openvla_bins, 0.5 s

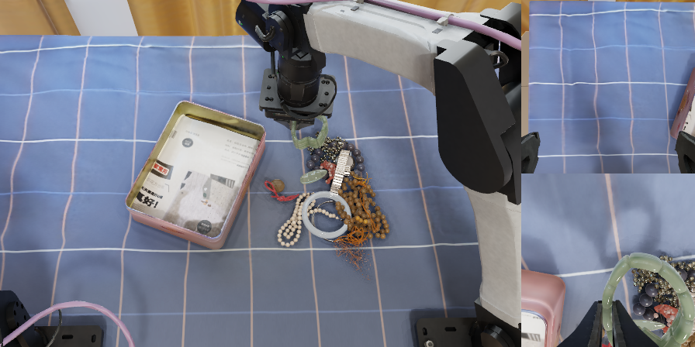R 52 -79 775, 1 42 91, 99 12 -6, 6. L -363 -134 530, -1 -3 100, 100 -1 1, 90. Camera 718, 0 -45 -89

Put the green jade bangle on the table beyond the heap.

102 90 150 151 130 128 0 128 128 128 128 128 128 255
